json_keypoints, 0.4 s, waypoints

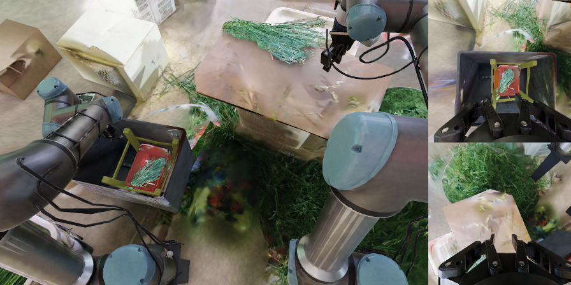R 639 -283 231, -1 1 -100, -66 75 1, 47. L 467 556 62, 0 -5 -100, -18 -98 5, 60. Camera -2 3 935, 44 12 -89, 5 -99 -11
{"right": {"points": [639.9, -284.1, 350.9, 661.3, -308.5, 230.6, 617.1, -258.3, 231.1]}, "left": {"points": [467.1, 562.7, 181.4, 460.2, 517.3, 63.6, 474.7, 595.5, 59.5]}}

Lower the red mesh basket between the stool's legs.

{"done": true}
